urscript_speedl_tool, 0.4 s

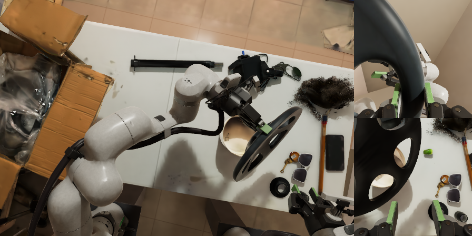R 396 776 -192, 9 86 50, 99 0 -17, 50. L 275 754 -7, 63 -43 -64, -30 -90 31, 34. Camera 1194, 0 100 4, 100 0 0

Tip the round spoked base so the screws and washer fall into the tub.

speedl(in_tool([0.000, 0.000, 0.000, 0.00, 0.00, 0.00]), a=5) # right
rq_move(115) # right
speedl(in_tool([-0.075, 0.073, -0.059, 0.24, 0.00, 0.00]), a=5) # left
rq_move(254) # left
